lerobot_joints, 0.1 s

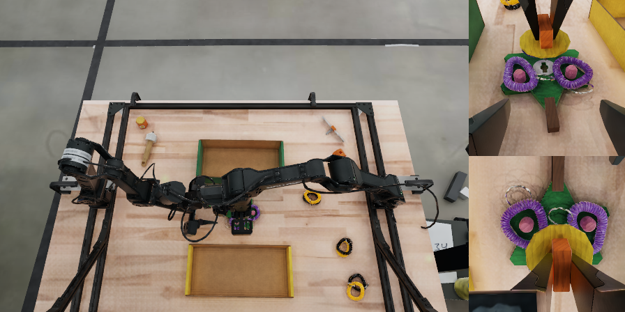R joints 6 140 123 -76 0 4, -45 -5 64, 0 -2 -100, 100 1 0, 12. L joints -6 107 21 57 0 -1, -44 82 42, -10 -88 -47, -99 11 1, 70. Camera -301 6 1047, 41 1 -91, 0 -100 -1
{"right_j1.pos": 5.8, "right_j2.pos": 139.5, "right_j3.pos": 122.7, "right_j4.pos": -75.7, "right_j5.pos": -0.3, "right_j6.pos": 4.4, "right_grip.pos": 15, "left_j1.pos": -5.8, "left_j2.pos": 106.6, "left_j3.pos": 20.7, "left_j4.pos": 57.5, "left_j5.pos": 0.2, "left_j6.pos": -1.0, "left_grip.pos": 87}

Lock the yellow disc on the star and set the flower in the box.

{"right_j1.pos": 5.8, "right_j2.pos": 139.3, "right_j3.pos": 121.2, "right_j4.pos": -74.4, "right_j5.pos": -0.2, "right_j6.pos": 4.5, "right_grip.pos": 0, "left_j1.pos": -5.6, "left_j2.pos": 108.7, "left_j3.pos": 20.6, "left_j4.pos": 59.6, "left_j5.pos": 0.4, "left_j6.pos": -0.9, "left_grip.pos": 63}
